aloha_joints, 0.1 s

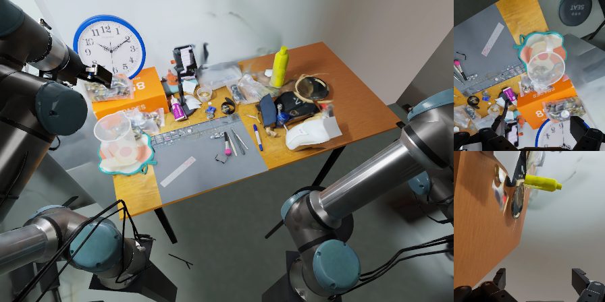R joints 23 -55 114 -167 -9 5, 582 -658 176, 93 34 -14, 5 27 96, 88. L joints 72 -127 111 -102 -82 -15, 367 364 432, 48 -1 -88, 2 100 0, 88. Camera -158 -27 927, 56 3 -83, 7 -100 2
[1.252, -2.219, 1.944, -1.778, -1.431, -0.261, 1.00, 0.405, -0.955, 1.991, -2.915, -0.155, 0.083, 1.00]

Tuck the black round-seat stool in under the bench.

[1.252, -2.219, 1.944, -1.778, -1.431, -0.261, 1.00, 0.314, -0.656, 2.016, -3.176, 0.112, 0.238, 1.00]
